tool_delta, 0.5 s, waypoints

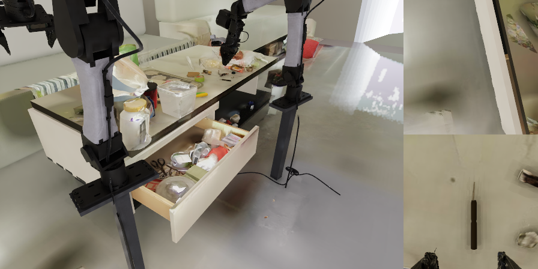R 119 361 1233, -21 97 11, 40 -1 91, 33. L -440 154 667, -32 88 35, 74 1 67, 94. Camera 458, 0 53 85, 100 0 0

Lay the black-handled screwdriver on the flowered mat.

R480501516502497499499 L500500500
